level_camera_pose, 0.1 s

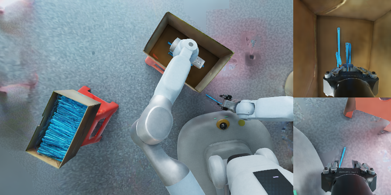R 320 1397 -159, -23 97 7, 28 0 96, 41. L 69 1155 84, 0 100 0, -55 0 -84, 5. Camera 1515, -10 99 -11, 100 10 0
R580849210477597507528500596041 L517789271500600500445500416005

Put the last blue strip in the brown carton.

R580851210477597507529500596042 L517790271500600500445500417000
